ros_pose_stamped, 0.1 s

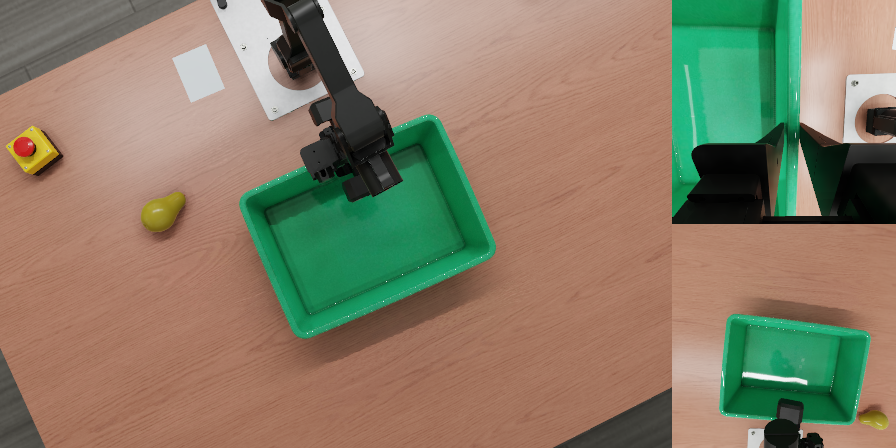R 233 -26 126, -5 -20 -98, -100 5 4, 13. Camera 427 -119 1401, -6 3 -100, 45 90 0
pose: {position: {x: 0.2333, y: -0.0263, z: 0.1265}, orientation: {x: 0.688, y: -0.718, z: 0.058, w: 0.088}}
gripper: {position: 0.0133}

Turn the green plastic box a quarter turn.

pose: {position: {x: 0.2373, y: -0.0628, z: 0.1326}, orientation: {x: 0.753, y: -0.650, z: 0.064, w: 0.079}}
gripper: {position: 0.0000}
